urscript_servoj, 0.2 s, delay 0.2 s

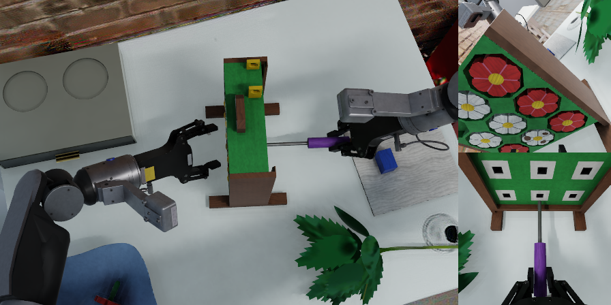R joints 52 72 -81 -89 37 5 48, 395 -244 64, 15 60 -79, 97 -24 1, 17. L joints -25 21 38 -64 19 -42 -43, 444 -36 62, 15 -92 -36, -69 16 -71, 60. Camera 157 14 980, 28 -8 -96, -28 -96 0
servoj([0.9131, 1.2591, -1.4101, -1.5570, 0.6461, 0.0857, 0.8408]) # right
rq_move(194) # right
servoj([-0.4365, 0.3702, 0.6663, -1.1233, 0.3286, -0.7354, -0.7565]) # left
rq_move(37) # left

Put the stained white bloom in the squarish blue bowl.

servoj([0.9151, 1.2535, -1.4093, -1.5646, 0.6461, 0.0950, 0.8364]) # right
rq_move(255) # right
servoj([-0.4343, 0.3507, 0.6734, -1.1277, 0.3447, -0.7174, -0.7471]) # left
rq_move(39) # left
